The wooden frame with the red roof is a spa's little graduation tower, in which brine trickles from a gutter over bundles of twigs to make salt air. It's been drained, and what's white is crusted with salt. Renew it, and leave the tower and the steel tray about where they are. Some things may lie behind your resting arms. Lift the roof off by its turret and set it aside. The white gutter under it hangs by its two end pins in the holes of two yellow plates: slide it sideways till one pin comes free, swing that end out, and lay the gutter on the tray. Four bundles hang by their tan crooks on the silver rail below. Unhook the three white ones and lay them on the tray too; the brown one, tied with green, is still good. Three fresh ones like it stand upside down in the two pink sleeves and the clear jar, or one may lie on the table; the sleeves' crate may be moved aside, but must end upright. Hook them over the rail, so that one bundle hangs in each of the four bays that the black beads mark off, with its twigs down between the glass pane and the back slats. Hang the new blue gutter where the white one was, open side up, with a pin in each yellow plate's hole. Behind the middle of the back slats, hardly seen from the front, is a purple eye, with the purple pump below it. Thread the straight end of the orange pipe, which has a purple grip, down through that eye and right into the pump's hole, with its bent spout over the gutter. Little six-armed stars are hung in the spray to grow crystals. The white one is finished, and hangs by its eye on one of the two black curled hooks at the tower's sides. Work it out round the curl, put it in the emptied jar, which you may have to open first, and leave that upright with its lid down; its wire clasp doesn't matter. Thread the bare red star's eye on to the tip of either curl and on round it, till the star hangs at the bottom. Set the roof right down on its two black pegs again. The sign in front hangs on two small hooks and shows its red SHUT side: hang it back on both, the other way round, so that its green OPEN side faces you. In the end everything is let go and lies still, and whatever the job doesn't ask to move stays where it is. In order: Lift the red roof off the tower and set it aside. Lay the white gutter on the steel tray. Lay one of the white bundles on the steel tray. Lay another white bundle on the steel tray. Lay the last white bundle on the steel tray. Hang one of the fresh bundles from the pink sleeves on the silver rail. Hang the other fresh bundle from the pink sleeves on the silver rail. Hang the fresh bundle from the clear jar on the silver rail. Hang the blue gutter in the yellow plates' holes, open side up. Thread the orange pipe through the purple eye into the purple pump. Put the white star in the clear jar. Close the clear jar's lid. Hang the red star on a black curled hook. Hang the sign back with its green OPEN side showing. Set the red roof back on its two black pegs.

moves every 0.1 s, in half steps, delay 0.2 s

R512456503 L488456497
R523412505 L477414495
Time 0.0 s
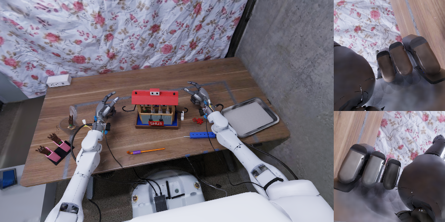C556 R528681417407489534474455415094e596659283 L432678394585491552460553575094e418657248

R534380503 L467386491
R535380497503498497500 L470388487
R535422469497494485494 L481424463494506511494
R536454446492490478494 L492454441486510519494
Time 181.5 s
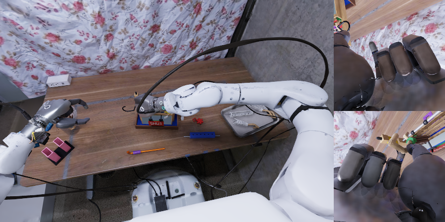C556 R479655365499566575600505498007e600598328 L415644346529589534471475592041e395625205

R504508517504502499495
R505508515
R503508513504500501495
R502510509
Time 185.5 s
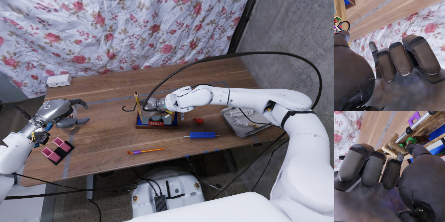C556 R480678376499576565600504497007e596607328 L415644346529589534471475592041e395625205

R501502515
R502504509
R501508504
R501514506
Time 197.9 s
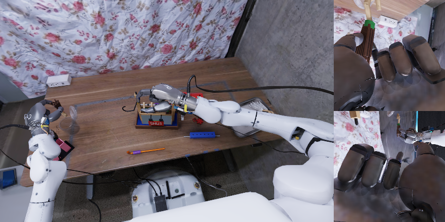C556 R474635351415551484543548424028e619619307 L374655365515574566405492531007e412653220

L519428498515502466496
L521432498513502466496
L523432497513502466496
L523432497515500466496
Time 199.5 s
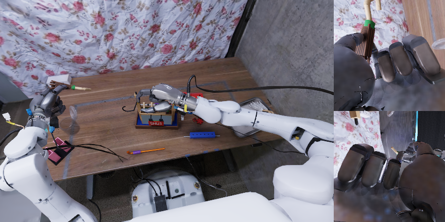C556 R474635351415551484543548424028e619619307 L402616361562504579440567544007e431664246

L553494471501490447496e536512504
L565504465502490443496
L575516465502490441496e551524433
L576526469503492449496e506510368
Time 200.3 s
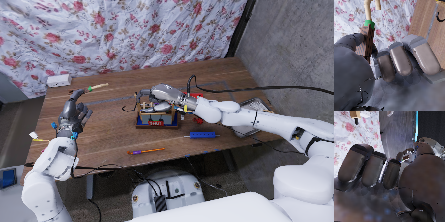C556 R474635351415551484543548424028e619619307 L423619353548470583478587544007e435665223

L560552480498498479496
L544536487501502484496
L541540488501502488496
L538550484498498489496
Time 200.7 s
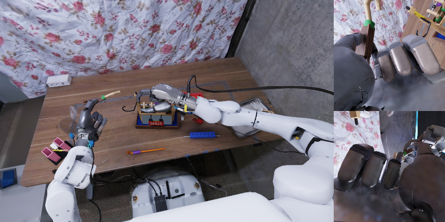C556 R474635351415551484543548424028e619619307 L433628350544465583488589544007e445666212

L553558483499502485496
L539542488498502489496
L531538488498500491496
L524532491500498492496e547490473
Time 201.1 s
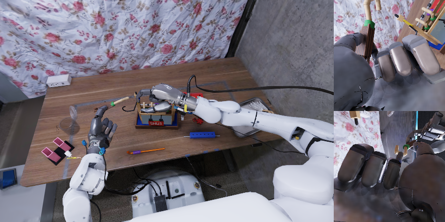C556 R474635351415551484543548424028e619619307 L440636347542463583493590544007e454664203

L529534490498500491496e546490477
L522528492497500493496
L517522496
L513518497501500496496
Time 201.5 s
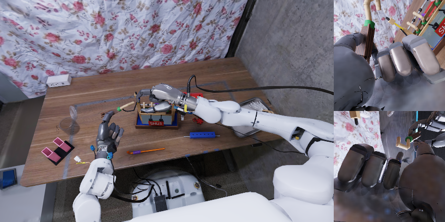C556 R474635351415551484543548424028e619619307 L445641346540462583496590543007e460662199

L511516496
L509516496499500496496
L509514496e522494492
L509514496499500496496e524494493
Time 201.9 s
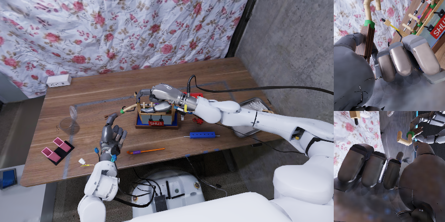C556 R474635351415551484543548424028e619619307 L447644345539461583498590544007e462661196

L509512498
L504506501
L500502500
hold
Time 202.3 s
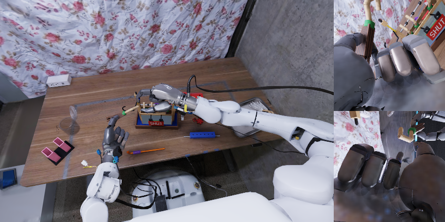C556 R474635351415551484543548424028e618619308 L448645344539460583499590543007e465660195

hold
R480506496502496500500
R465512492503492503500
R461514492503492503500
R470510498
R478508499
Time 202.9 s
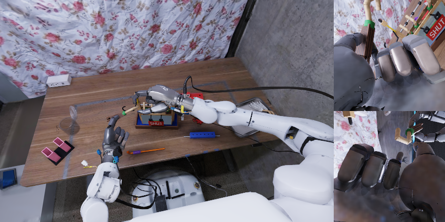C556 R469637349416550482546550427028e615621309 L448645344539460583499590543007e465660195

R482510500
R484510499
R486508499
R486508499
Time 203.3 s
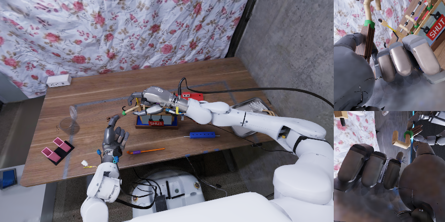C556 R465638349415550481546551427028e612624311 L448646344539460583499590543007e465660195

R488510499
R488512499
R494510501
R498506502
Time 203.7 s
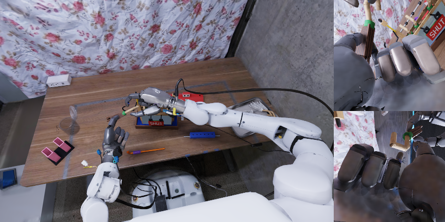C556 R462639348415550481546551427028e610625312 L448646344539460583499590543007e465660195

hold
hold
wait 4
R500500500500498502470
R500500500500498502470
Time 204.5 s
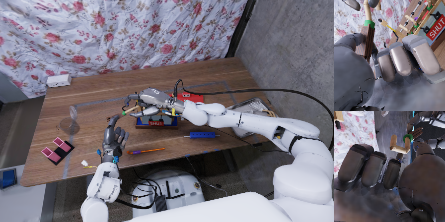C556 R462640349415550482546551427028e609626312 L448646344539460583499590543007e465660195

hold
hold
hold
hold
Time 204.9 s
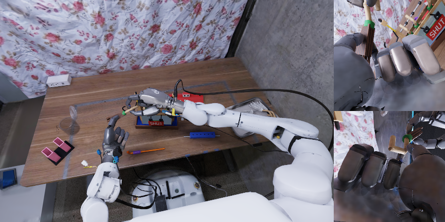C556 R462640348415549481546551427007e609626312 L448646344538460583499590543006e465660195

hold
hold
hold
L500500500500500500514
L500500500500500500513
L500500500500500500508
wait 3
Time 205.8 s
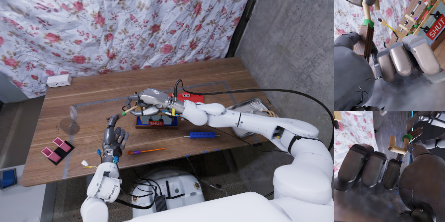C556 R462640348415549480546551427007e609626312 L448646344538460583499590543016e465660195

L502500500500500500517
L502500500500500500517
L500500500500500500508
R499498496
R499498496
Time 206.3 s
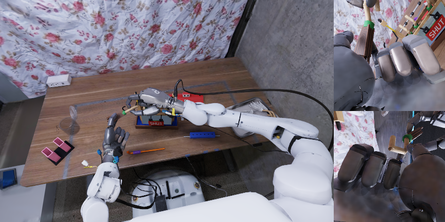C556 R462640349415550481546551427007e609626312 L448646344539460583500590543031e465660195

R501498496
hold
L502514482500500500508
L505526468500500500508
L506526473
L507522477
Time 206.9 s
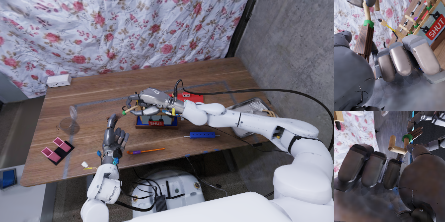C556 R462640349415549481546551427007e609626312 L448647342538460583499590544038e465658192

L507520477
L507522477
L506520481
L505516485
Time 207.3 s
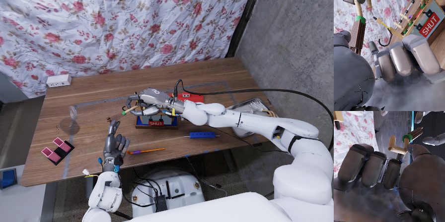C556 R462640349415549481546551427007e609626312 L449651337538460583499590544038e466654185

L505514487
L505514487
L505514487
L505512487
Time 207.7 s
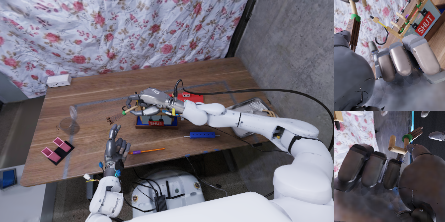C556 R462640349415549481546551427007e609626312 L450653334538460583499590544038e467652182

L500500500
hold
hold
hold
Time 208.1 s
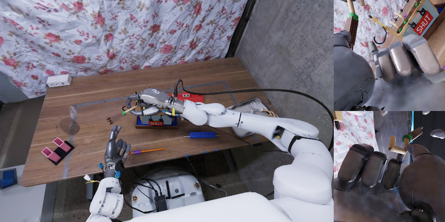C556 R462640349415549481546551427007e609626312 L450654334539460583499590543038e467651181

hold
R504504511508498491496 L470498498502504511500
R508508522516496485496 L440498495504508521500
R511504533518496483496 L422498493504508528500
R516506540523494480496 L425496496503510531500
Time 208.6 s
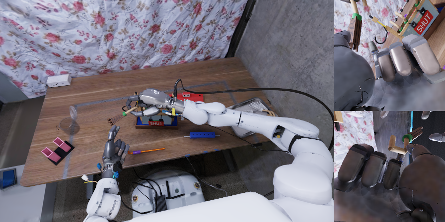C556 R463641349418555481551551431007e609624313 L445653334544462581496589545038e462651181

R517508543525492477496 L429496499505512536500
R519506545528492475496 L438494501504512538500
R517504543528492475496 L444496502504512540500
R517504536525492477496 L454492504506514538500
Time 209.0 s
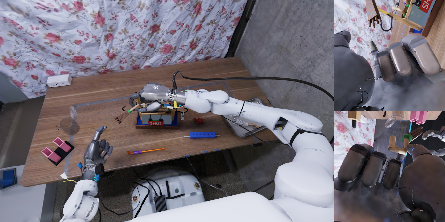C556 R466644356430570487563553443007e608618317 L432653333558471576479585548038e449650181

R517506534525492477496 L458492505504514538500
R518508529528490475496 L466494507504514538500
R519508525528490475496 L468492507507514536500
R519506518526492475496 L474494509507514536500
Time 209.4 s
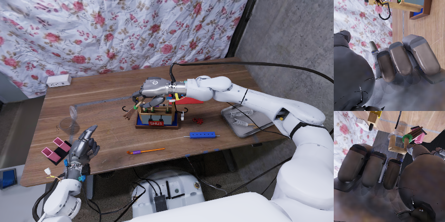C556 R470647362444583497576550458007e607612321 L425652333572487568463575554038e437648181

R519506514526492475496 L476494509505512536500
R519506506525490477496 L479492510505514536500
R520506500525488477496e497484505 L481490510505514536500
R522508494526488475496 L483490511505514536500
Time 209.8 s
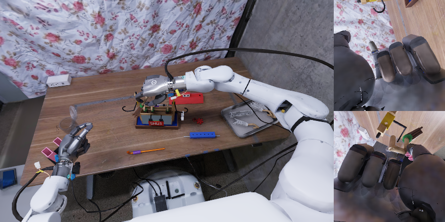C556 R475649365460591510586541471007e606607323 L421651335580504560451562561038e427645183

R520502492527490477496 L485492511507514536500
R521502486527490477496 L487492512507514536500
R524504483525490477496 L489492512505514536500
R527508479526490475496 L489490512505516536500
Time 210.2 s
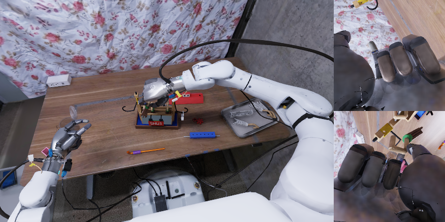C556 R480652363476594526594529484007e606603324 L418650336582523553443546568038e419641187

R527510477526488475496 L491490512505516536500
R526510473526488475496 L491492512506514538500
R526510473526490475496 L493492513507514536500
R519506498520492482496 L496492511505514534500
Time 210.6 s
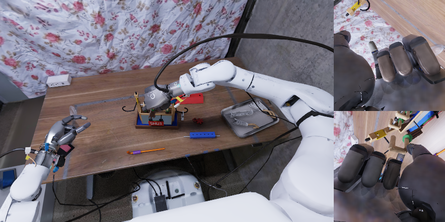C556 R486655359491591541599513495007e607600324 L416648338578543545441528575038e412638190

R511502523512494490496 L496492511504512529500
R507502534508498493496 L496492509503510523500
R502500519 L496492509505510526500
R499500506 L497492512505512534500
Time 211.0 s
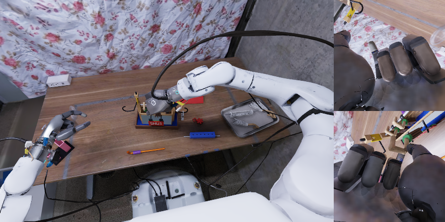C556 R490656361497586551600503500007e606598324 L416648340571558540443514581038e407634194

L499490512505514536500
L499488512505516536500
L497490512505516536500
L497490514505514536500
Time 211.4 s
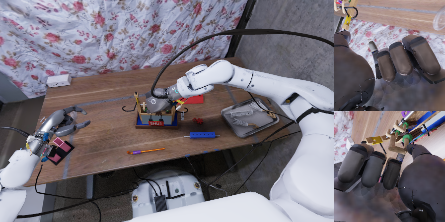C556 R490656362497586551600503500007e605597325 L416647342559572536450498586038e402631198

L497490514505514536500
L497490514507516536500
L497490514506516538500
L497490514505514536500
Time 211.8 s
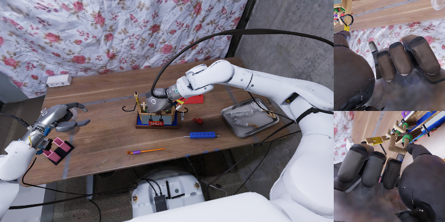C556 R490656362498586551600503500007e605597325 L415646344542584533462483591038e397626202

L500490508504508521500
L499494504503502507500
hold
hold
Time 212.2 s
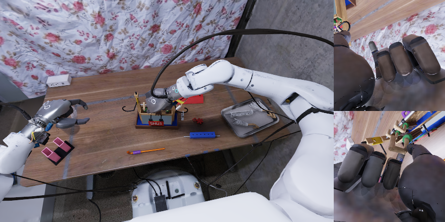C556 R490656362498586551600503500007e605597325 L415644346530589533470475592038e395623205

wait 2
R500498500498502498496
R502496502499506496496
R501494504499508496496
R499494504497508495496
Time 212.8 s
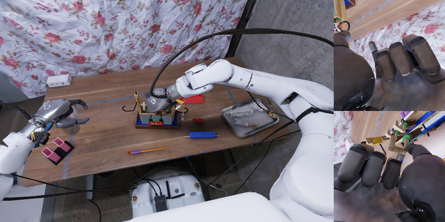C556 R490656362500586550600501498007e605597326 L415644346530589534471475592038e395623205

R499498506501504496496
R501500515
R503504515504500499496
R501504515506500499496
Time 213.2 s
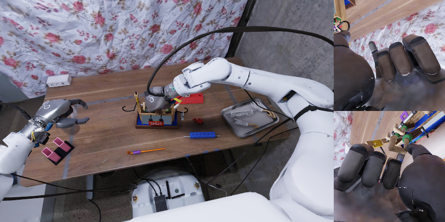C556 R490655363503586550600499495007e603596326 L415644346530589534471475592038e395623205

R500504510
R498504510504500501496
R499506512
R500506508502500500496
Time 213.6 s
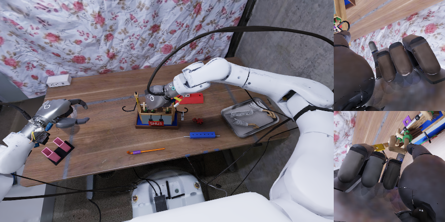C556 R490655367504584554600499495007e603596327 L415644346530589534471475592038e395623205

R501510506
R502516502
R502520502
R502518500
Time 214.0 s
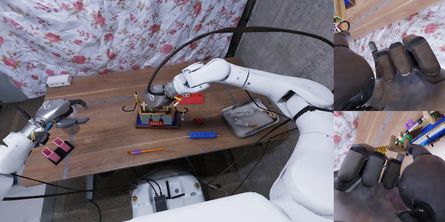C556 R490656369503583556600499495007e603597327 L415644346530589534471475592038e395623205

R500518500
R500518500
R502520500
R502518500
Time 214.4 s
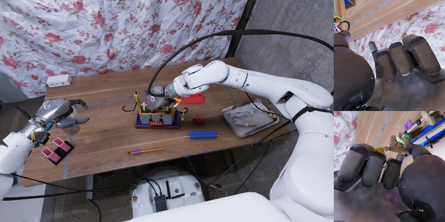C556 R490659369503583555600499495007e603598326 L415644346530589534471475592038e395623205

R500518502
R500518502
R500518500
R500518500
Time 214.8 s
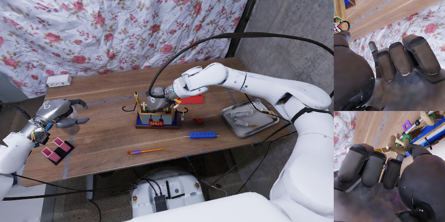C556 R490662370503583555600499495007e602599326 L415644346530589534471475592038e395623205

R500518500
R500520500
R502520500
R502518500
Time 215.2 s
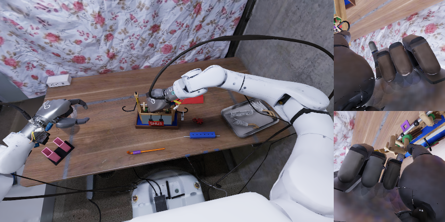C556 R490665371503583556600499495007e602601326 L415644346530589534471475592038e395623205

R500518500
R500518500
R500518500
R500518500
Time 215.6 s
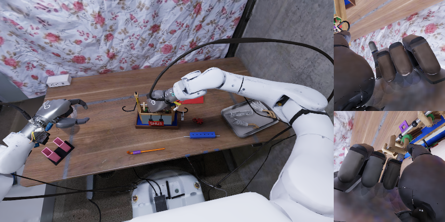C556 R490667371503583555600499495007e602602326 L415644346530589534471475592038e395623205

R500518500
R500520500
R502520502
R502518500496500499496
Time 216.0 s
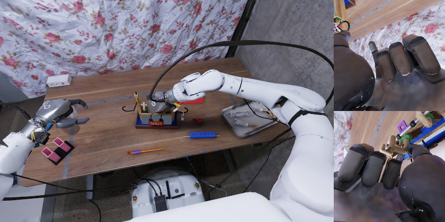C556 R490670372503583555600499495007e602603326 L415644346530589534471475592038e395623205

R500516500494500499496
R500516502494500501496e492516500
R502518502494500501496e494516501
R502516502494502501496
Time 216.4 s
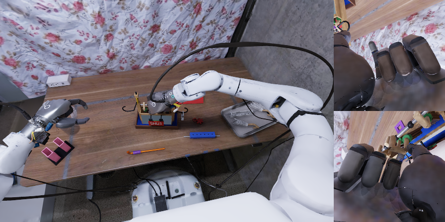C556 R490673373503585553600499496007e601604326 L415644346530589534471475592038e395623205

R501512506492502500496
R498510510490500500496
R500508510492500500496
R501504513492500500496
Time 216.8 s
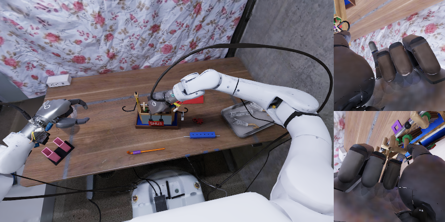C556 R490676374503588548600499495007e599606327 L415644346530589534471475592038e395623205

R501506513488500499496
R501504513492502500496
R501504513494502501496
R500510508492500500496
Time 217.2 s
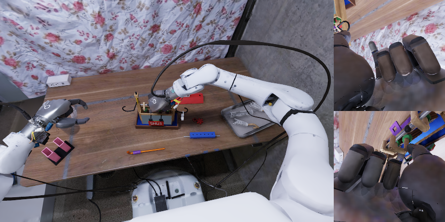C556 R490677376503590543600499495007e595605329 L415644346530589534471475592038e395623205

R500512510490500500496
R501506506494502499496
R501508504
R500512502
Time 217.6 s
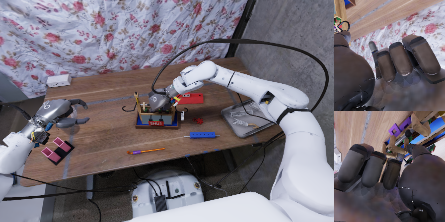C556 R490679377503593538600498495007e593605330 L415644346530589534471475592038e395623205

R500516502498500502496
R500518500
R502514498
R501508496
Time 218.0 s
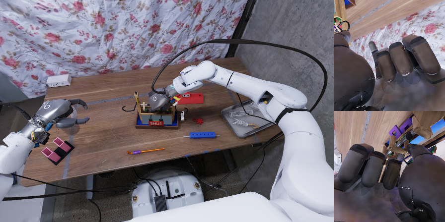C556 R490680379503593538600499495007e592605330 L415644346530589534471475592038e395623205

R498504498
R500502498
R501502496
R501502496
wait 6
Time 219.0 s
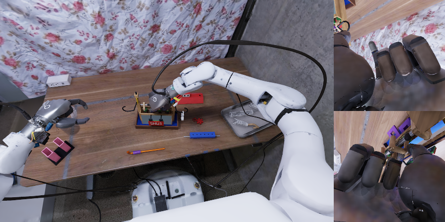C556 R490681378503593537600499495007e592606330 L415644346530589534471475592039e395623205

hold
hold
R500500500500500500514
R500500500500500500507
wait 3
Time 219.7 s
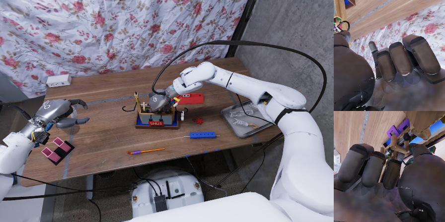C556 R490681378503593537600499495012e592606330 L415644346530589534471475592039e395623205

hold
R500500500500500500511
R500500500500500500511
R500500500500500500505
hold
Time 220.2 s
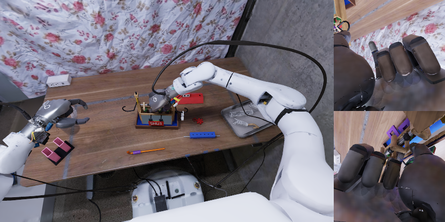C556 R490681378503593537600499495019e592606330 L415644346530589534471475592039e395623205

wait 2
R500474492
R498450481
R506452460502504500500
R518468447502508502500
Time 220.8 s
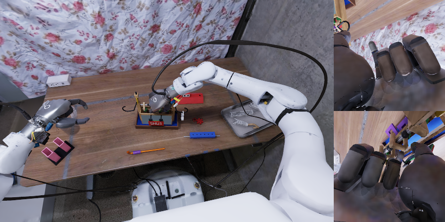C556 R490678375504593536600498494019e595605329 L415644346530589534471475592039e395623205

R520486443500508502500
R523502440498508502506
R526506434497510503506
R530512429497512503500
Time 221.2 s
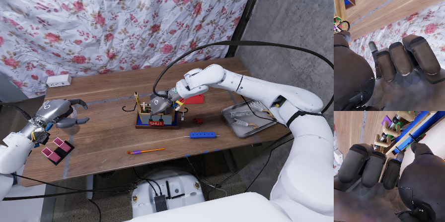C556 R494673365505593536599500488022e603605325 L415644346530589534471475592039e395623205

R521510451498508502500e535518469
R524512454497512503505e539520463
R531514449497522505505
R537520441495522505500
